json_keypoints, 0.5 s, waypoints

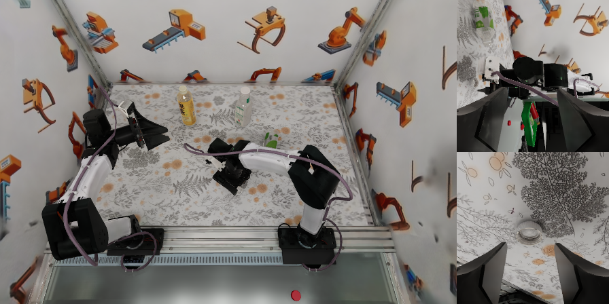R 189 -63 39, 6 10 -99, 80 -60 -1, 57. L 284 182 264, 44 -90 -8, -10 -13 99, 60. Camera -168 -19 944, 49 -1 -87, -1 -100 1
{"right": {"points": [181.6, -74.2, 157.7, 158.4, -39.7, 38.8, 219.9, -85.8, 38.2]}, "left": {"points": [231.5, 289.8, 273.1, 280.0, 176.9, 303.7, 288.1, 187.6, 224.4]}}

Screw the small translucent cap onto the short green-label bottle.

{"right": {"points": [181.7, -74.3, 157.7, 158.0, -39.4, 38.8, 220.4, -86.1, 38.2]}, "left": {"points": [221.5, 288.8, 276.1, 265.4, 174.6, 308.0, 274.9, 184.1, 229.3]}}
